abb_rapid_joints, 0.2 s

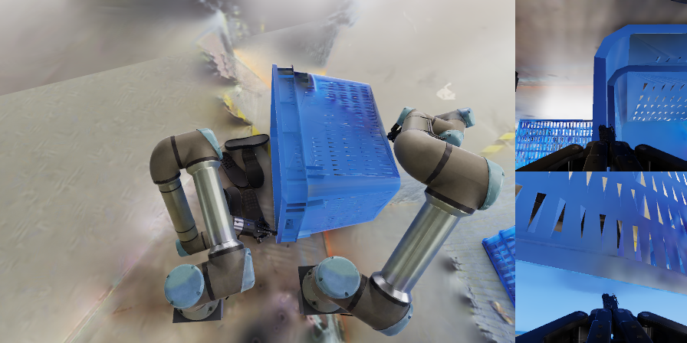R joints -126 -137 -73 -70 133 44, 608 -598 443, 30 63 -71, 93 -2 37, 1. L joints -75 -164 -137 -5 32 130, 288 -80 170, -8 -90 -43, 100 -8 -2, 1. Camera -154 12 1458, 52 -2 -85, -5 -100 -1
T_ROB_R: MoveAbsJ [-125.6,-137.0,-73.3,-69.9,133.3,44.1], vmax, fine, tool0;
T_ROB_R: g_MoveTo 0.5;
T_ROB_L: MoveAbsJ [-75.2,-164.3,-137.5,-4.7,31.8,129.8], vmax, fine, tool0;
T_ROB_L: g_MoveTo 1.4;

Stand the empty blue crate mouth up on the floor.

T_ROB_R: MoveAbsJ [-126.6,-139.3,-71.3,-70.9,133.8,43.0], vmax, fine, tool0;
T_ROB_R: g_MoveTo 0.0;
T_ROB_L: MoveAbsJ [-76.5,-164.7,-137.4,-2.9,31.0,128.0], vmax, fine, tool0;
T_ROB_L: g_MoveTo 1.9;
